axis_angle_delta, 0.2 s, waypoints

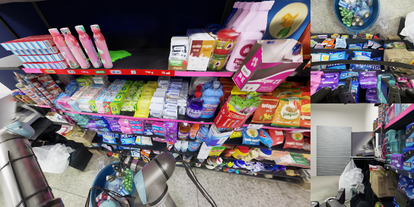R 291 433 897, 14 99 0, 99 -14 0, 87. L 229 725 1245, 44 0 -90, 0 100 0, 56. Camera 80 -16 1773, 69 16 -70, 15 -99 -8

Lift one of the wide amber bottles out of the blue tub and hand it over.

right position: 0.0 0.0 -0.1; rotation: 0.95 -0.29 0.10 0.3; gripper: 8.8
left position: 2.3 4.4 -4.0; rotation: 0.54 -0.60 0.59 0.3; gripper: 5.6
